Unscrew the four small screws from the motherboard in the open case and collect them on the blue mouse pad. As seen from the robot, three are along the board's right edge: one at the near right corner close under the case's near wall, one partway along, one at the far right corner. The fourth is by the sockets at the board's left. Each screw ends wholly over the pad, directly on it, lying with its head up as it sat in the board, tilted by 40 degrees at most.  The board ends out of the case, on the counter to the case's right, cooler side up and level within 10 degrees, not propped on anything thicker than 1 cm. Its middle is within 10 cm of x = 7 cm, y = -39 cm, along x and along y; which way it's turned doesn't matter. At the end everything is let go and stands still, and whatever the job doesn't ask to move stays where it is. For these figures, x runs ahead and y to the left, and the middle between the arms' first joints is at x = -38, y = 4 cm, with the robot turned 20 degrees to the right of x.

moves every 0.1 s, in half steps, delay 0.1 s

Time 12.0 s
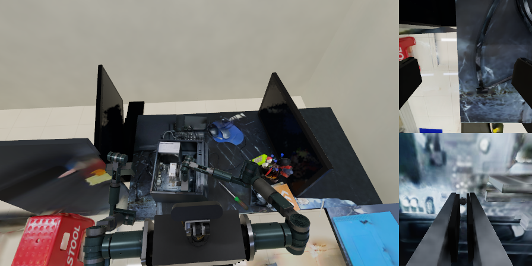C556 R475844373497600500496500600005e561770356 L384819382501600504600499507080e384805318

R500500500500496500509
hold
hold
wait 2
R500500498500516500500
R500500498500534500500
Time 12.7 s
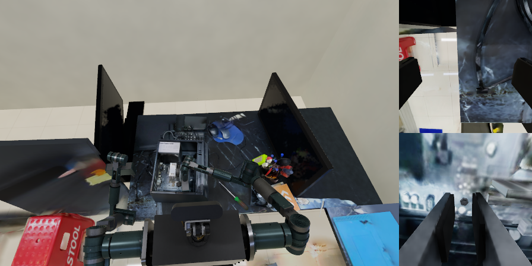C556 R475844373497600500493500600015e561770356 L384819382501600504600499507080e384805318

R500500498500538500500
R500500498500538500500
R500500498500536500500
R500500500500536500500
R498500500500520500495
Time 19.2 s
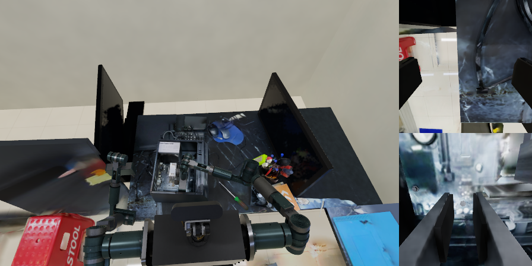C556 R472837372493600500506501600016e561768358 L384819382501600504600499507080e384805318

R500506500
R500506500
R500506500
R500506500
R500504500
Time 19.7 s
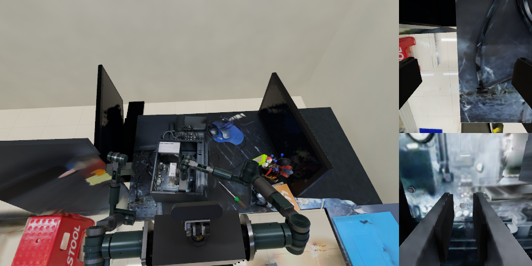C556 R472839372493600500506501600016e561768357 L384819382501600504600499507080e384805318

R500504500
R500504498
R500504498
R498504500
R500504500
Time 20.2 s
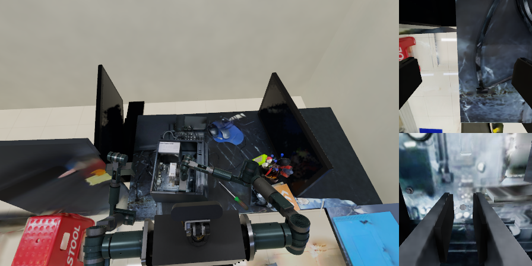C556 R471840372493600500506501600016e561769357 L384819382501600504600499507080e384805318

R500504500
R500506500
R500504500
hold
hold
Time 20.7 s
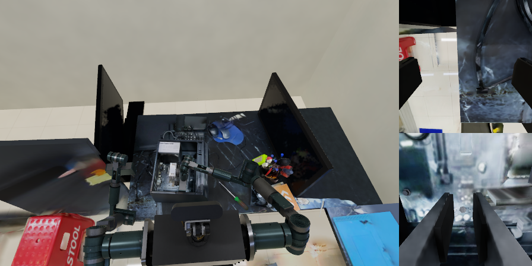C556 R471841372493600500506501600016e561769357 L384819382501600504600499507080e384805318

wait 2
R500502500
R502504500
R502506498
R502506498
R500504500
R500504500
R502504498
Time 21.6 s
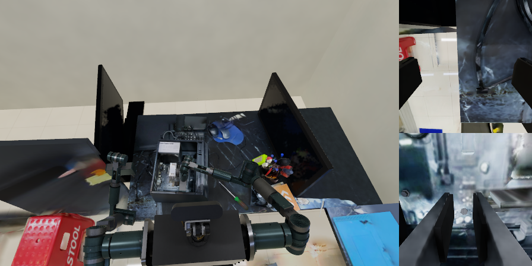C556 R471842372493600500505501600016e561769356 L384819382501600504600499507080e384805318

R502504500
R500504500
R500504500
R500506500
R500506500
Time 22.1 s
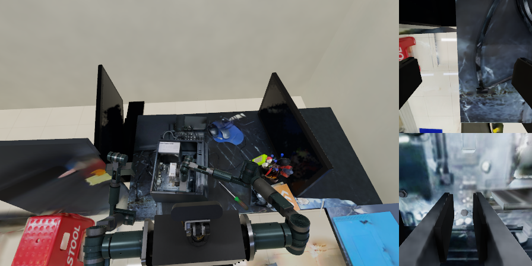C556 R472843371493600500505501600016e561770356 L384819382501600504600499507080e384805318

R500506500
R500504500
R500504500
R500500500
R500500500
R500500500
R502498500
R502498500
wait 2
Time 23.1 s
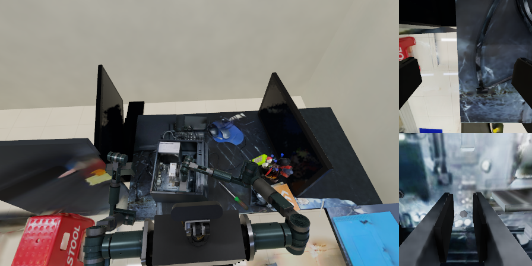C556 R472844372493600500505501600016e561770356 L384819382501600504600499507080e384805318

hold
R500500500500500500494
R500500500500500500494
R504480500500500500493
R508458503500500500494
R510428507500500500495
R509408509502500498500
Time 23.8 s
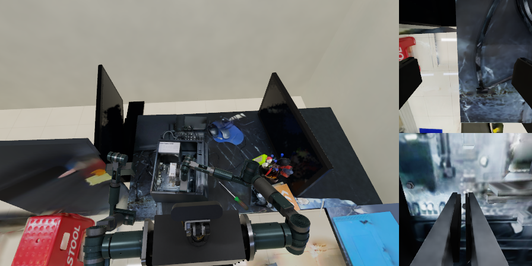C556 R473838371493600499505501600002e562768358 L384819382501600504600499507080e384805318

R509402513
R511402513500500498500
R509402513
R507402512502500498504
R517404519504504500500
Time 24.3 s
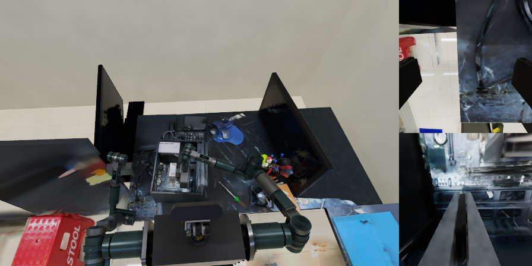C556 R477812374495600499505501600000e564757363 L384819382501600504600499507080e384805318

R524408526506508502500
R542424539511514511500
R555436548515520519500
R565442554517522519500
R565442554517522519500e595486520
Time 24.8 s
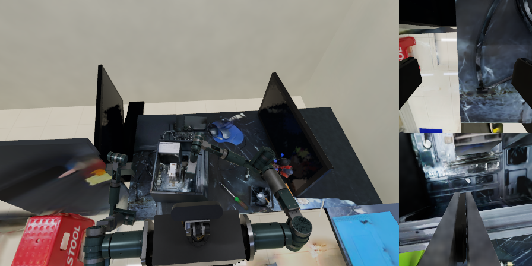C556 R487790383487599509518493598000e576749369 L384819382501600504600499507080e384805318

R565442554517522521500e593486514
R565442556517522519500
R567442554517522519500
R565442552517522521500
R553454543513518517500
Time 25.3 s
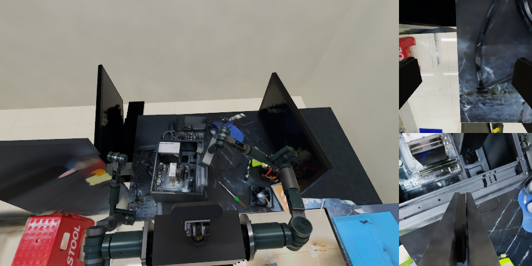C556 R503774397472591529540484590000e598747372 L384819382501600504600499507080e384805318

R544464535509514513500
R531474524507510508500
R519482517506508506500
R509492509
R504498502
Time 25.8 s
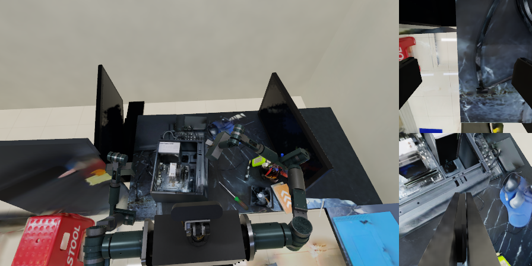C556 R512765404467586540550481584000e609746371 L384819382501600504600499507080e384805318

hold
hold
R492506494498496496516
R483514487496494494516
R481514485494494496500
R483512485494494496500
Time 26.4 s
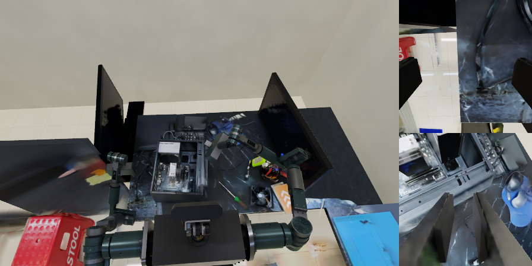C556 R510767403468587537548482586016e608747371 L384819382501600504600499507080e384805318

R483514485496494494500
R481514485496494494500
R481514485496494496500
R481514485496492496500
R485512487496494496500
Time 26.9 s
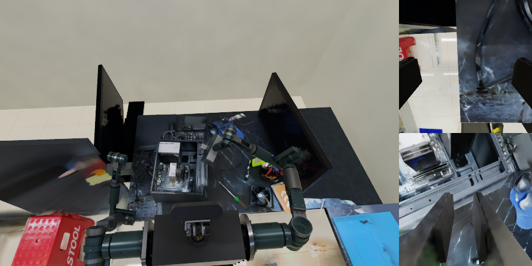C556 R506771399470590532543483589016e602747372 L384819382501600504600499507080e384805318

R483512487496494496500
R481514485494494494500
R483514485494494494500
R481512485496492494500
R481514485496492494500
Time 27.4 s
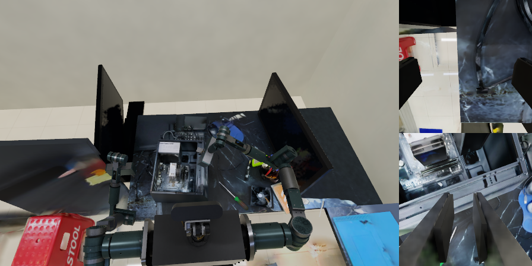C556 R501775395473593526536485592016e596747372 L384819382501600504600499507080e384805318

R481514485494494496500
R481514485494494496500
R489508489
R489508489498496496500
R485512487496494494500
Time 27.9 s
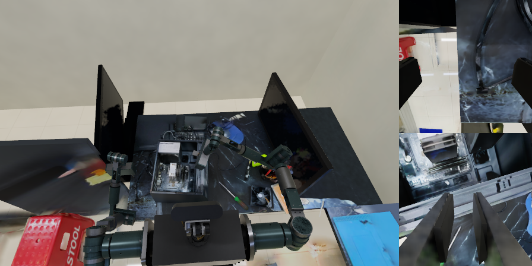C556 R497778391476595521531487594016e590747372 L384819382501600504600499507080e384805318

R481514485494492496500
R481514485494494496500
R481514485496494494500
R481514483496492494500
R481514483496494494500
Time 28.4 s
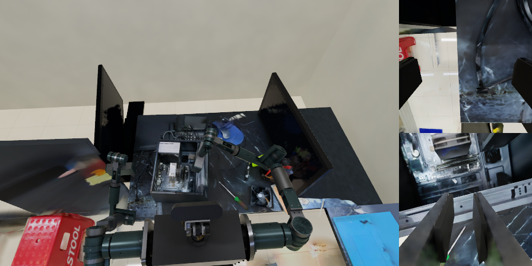C556 R492782387480597515524490596016e584747371 L384819382501600504600499507080e384805318

R489508491
R489508491496496498500
R485512487494494496500
R483514485496492494500
R481514483496492494500
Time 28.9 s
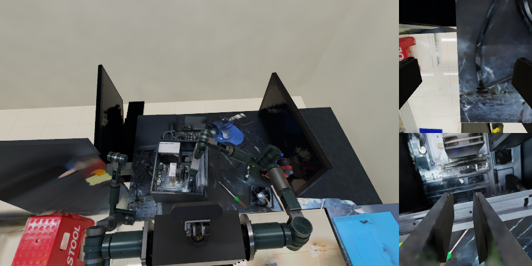C556 R488785384484598511519492598016e578747370 L384819382501600504600499507080e384805318

R481514483494494496500
R481514485494494496500
R481514485496494494500
R489508489498496496500
R491510491498496498500
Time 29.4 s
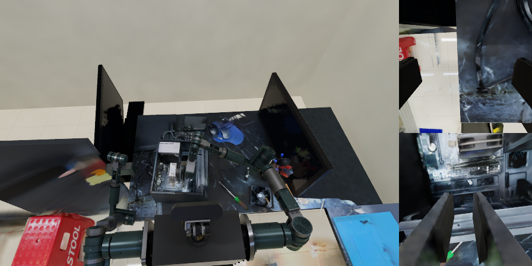C556 R483789380488599506513496599016e572747369 L384819382501600504600499507080e384805318

R487518489496494496500
R485520487496494496500e482492497
R485518487496496496500e484490497
R487518487496496496500
R485520487496494496500
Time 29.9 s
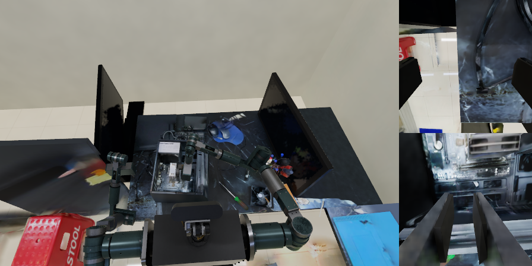C556 R480794377492600502509498600016e567746368 L384819382501600504600499507080e384805318

R485520487496494496500
R490510493
R496514496
R496524496
R496528496
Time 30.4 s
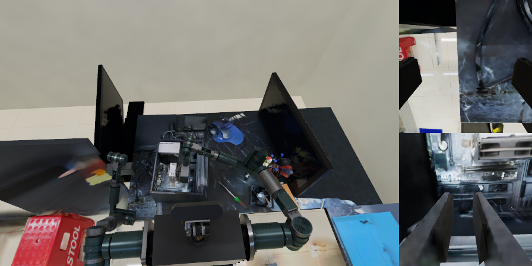C556 R477798375493600500506500600016e564747366 L384819382501600504600499507080e384805318

R496526496e500502500
R496528496e500500500
R498528498
R496526498
R498518498
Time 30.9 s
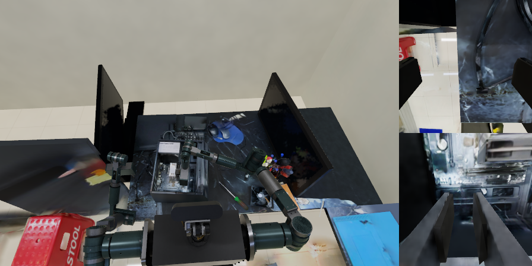C556 R476805374493600501506500600016e564749366 L384819382501600504600499507080e384805318

R498518498
R498524498
R498528496
R496528496
R496528496
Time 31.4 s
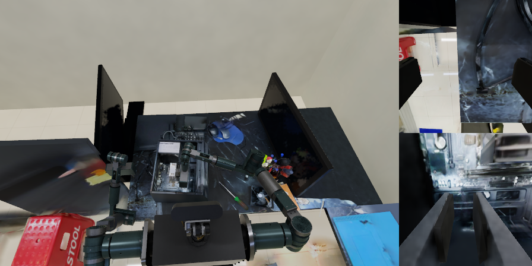C556 R475812374493600501506500600016e564752365 L384819382501600504600499507080e384805318

R498526498
R498526498
R498518498
R498518498
R496524498
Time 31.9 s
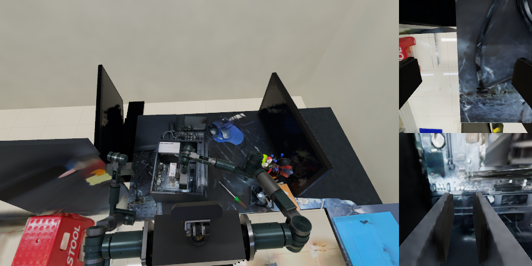C556 R474818373494600500506500600016e564755364 L384819382501600504600499507080e384805318

R498528496
R498528496
R496528498
R496528498
R498526496
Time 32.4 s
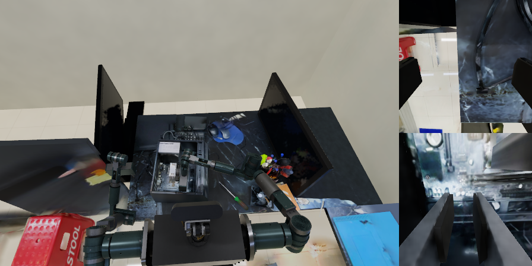C556 R474825373493600501506500600016e563758362 L384819382501600504600499507080e384805318

R498518498
R498516500
R500520500
R500520498
R498518498
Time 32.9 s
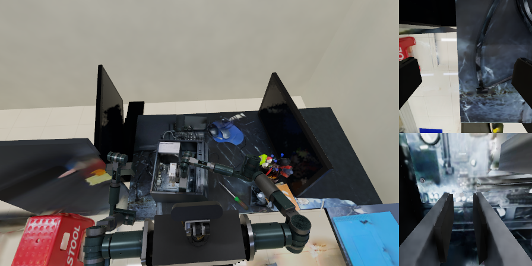C556 R473831372494600501506500600016e563761361 L384819382501600504600499507080e384805318

R498518498
R500516500
R500514500
R498512498
R500508498
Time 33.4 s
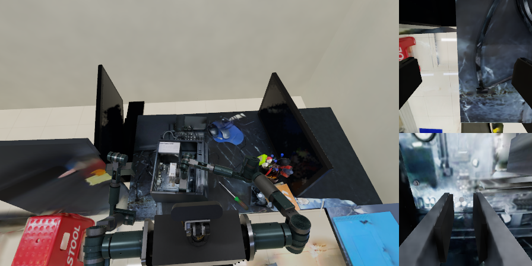C556 R473835372494600500506500600016e562763360 L384819382501600504600499507080e384805318

R500508500
R500508500
R500508500
R500508500
R500508500
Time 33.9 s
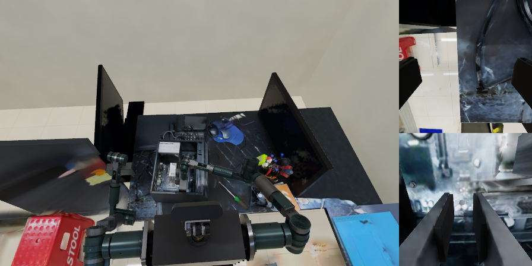C556 R473837372494600500506500600016e562763360 L384819382501600504600499507080e384805318

R500506500
R500504500
R500504500
R500506500e495510492
R498506500e495512492
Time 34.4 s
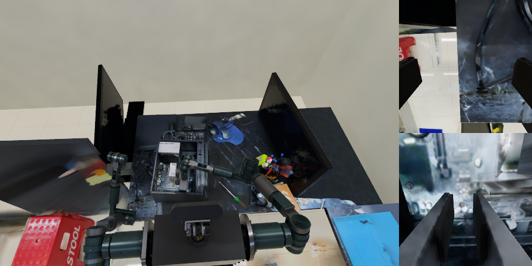C556 R473839372494600501506500600016e562764359 L384819382501600504600499507080e384805318

R498504498
R500502498
R500504500
R500506500
R500504500
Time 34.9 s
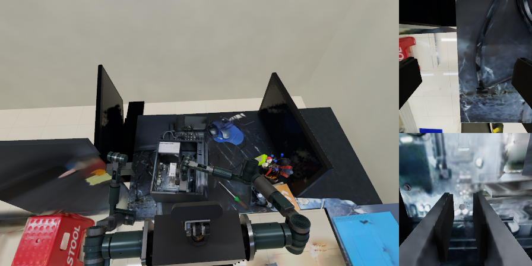C556 R473840372494600500506500600016e562766359 L384819382501600504600499507080e384805318

R500504500
R500506500
hold
hold
hold
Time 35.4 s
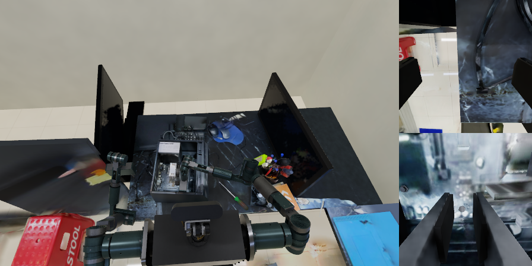C556 R472841372494600500506500600016e562766358 L384819382501600504600499507080e384805318

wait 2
R500502500
R500504500
R500504498
R500504498
R500504500
R500506500
R500506500
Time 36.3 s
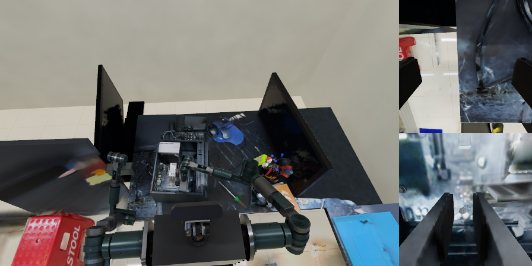C556 R472842372494600500506500600016e562767358 L384819382501600504600499507080e384805318

R500504500
R500504500
R500504500
R500504500
R500506498
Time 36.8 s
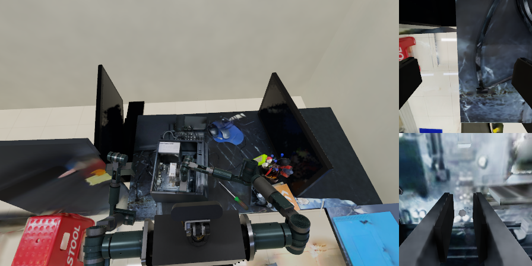C556 R472843372494600500506500600016e562767358 L384819382501600504600499507080e384805318

R500506500e495510492
Re495510492
R498504498
R500500500
R500500500
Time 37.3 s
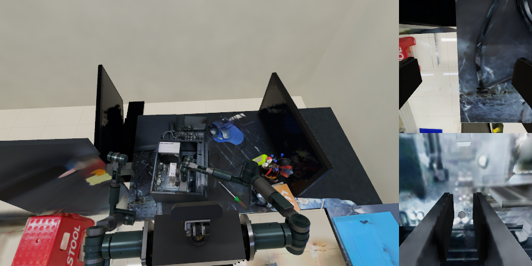C556 R473844372494600501506500600016e561769357 L384819382501600504600499507080e384805318

hold
R500498500
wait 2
R502498500500500500494
R500498500500500500494
R500500500500500500493
R500500500500500500494
R500498500500500500495
R500500500500500500495
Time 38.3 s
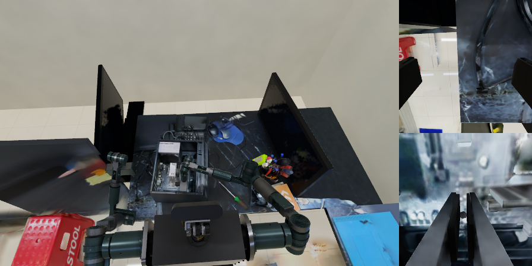C556 R472844372494600501506500600005e562768357 L384819382501600504600499507080e384805318

hold
R502500500500500500504
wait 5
R502478500
R504456502
R508430506
R509408509500500498500
R509402511
R509402513
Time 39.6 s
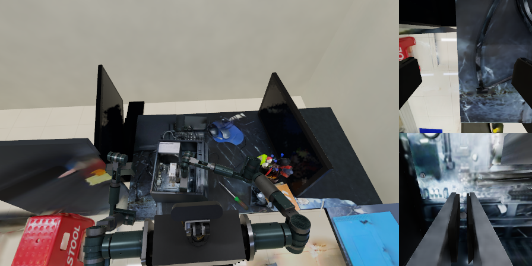C556 R475827372495600500505501600005e563762361 L384819382501600504600499507080e384805318

R509402513500500498500
R509400515
R517402521504502502500
R525408524506506504500
R542424537511514511500
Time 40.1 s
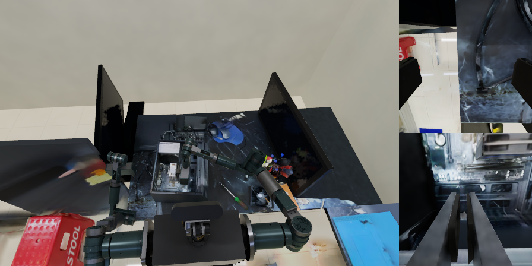C556 R479801376495600501507500600005e565751366 L384819382501600504600499507080e384805318

R555436550515520519500
R563442554517522521500
R563442554517522519500
R565442554517522519500
R565442554517522521500
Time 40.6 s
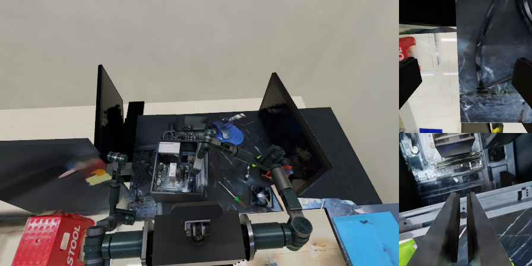C556 R493784388480597517526489596005e586747371 L384819382501600504600499507080e384805318

R565442554517522519500
R567442554517522519500
R553452543513518517500
R544462535509514513500
R531474524507510508500
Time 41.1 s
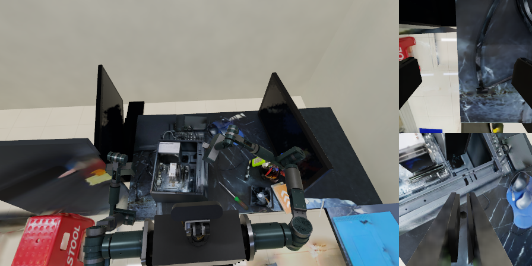C556 R509769402469588535546482587005e606746371 L384819382501600504600499507080e384805318

R519482515506508506500
R510492507
R504498502e508492501
Re506490500
hold
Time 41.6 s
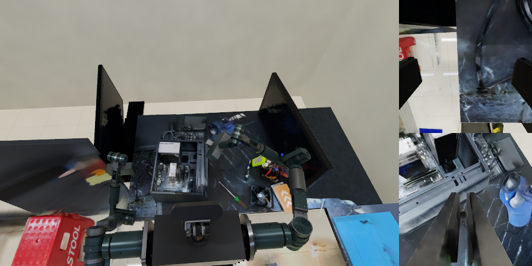C556 R512766404467586540551481584005e611745371 L384819382501600504600499507080e384805318

hold
hold
R502504504e502500500
R505514518502510502500e504506498
R512528537504520504500e508512497
R517542549504526504500e512520493
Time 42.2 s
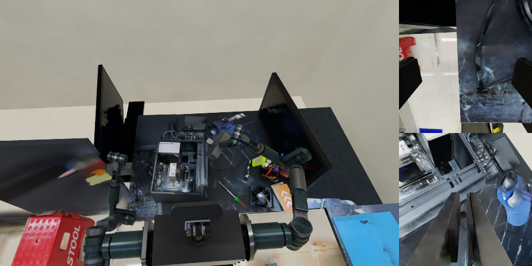C556 R513767408468584543556480581005e612746370 L384819382501600504600499507080e384805318

R526554564506534506500e515524491
R535564572509540509500e519530487
R545574577511544509500e523534485
R553580580515544511500e523536483
R559584578519542511500e527540480
